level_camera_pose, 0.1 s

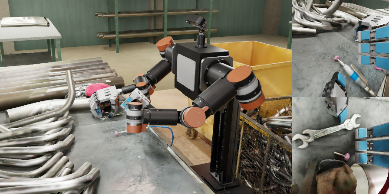R -248 804 1875, 6 96 26, 94 2 -33, 35, tips -99 -63 138, -99 -110 135, -73 -127 132, -47 -144 129. L -75 711 1632, -66 75 1, -24 -22 94, 51, tips -102 62 138, -106 127 140, -78 140 138, -50 153 133. Camera 823, 0 34 94, 100 0 0
R438701719506596526594502467035t500500500i500500500m500500500r500500500 L481678658434575501476478594051t500500500i500500500m500500500r500500500

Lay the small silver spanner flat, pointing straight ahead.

R438701719506596526594502467033 L481678658434575501476478594054t500501500
